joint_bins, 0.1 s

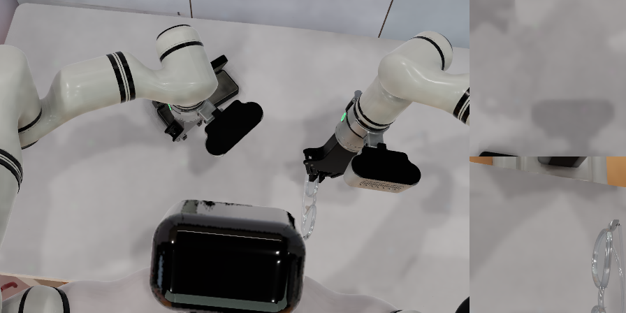R joints 54 82 -131 -77 -94 -74 42, 325 -127 109, -6 26 -96, -1 97 26, 5. L joints -72 -100 136 67 122 79 -112, 407 97 100, 23 8 -97, -73 67 -12, 30. Camera -64 -15 1017, 42 3 -91, 7 -100 0

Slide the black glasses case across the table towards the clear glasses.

128 128 128 128 128 128 128 0 125 123 134 118 132 127 135 118
